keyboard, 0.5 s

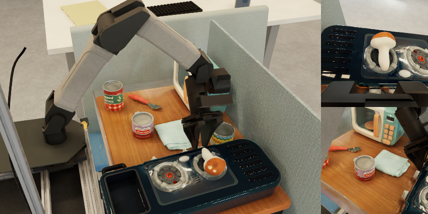R 120 662 658, 16 67 -73, -93 -14 -33, 25. Camera 692, 1 62 79, 100 -1 0

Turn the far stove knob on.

> d5 r3 w2 i1 l6 x3
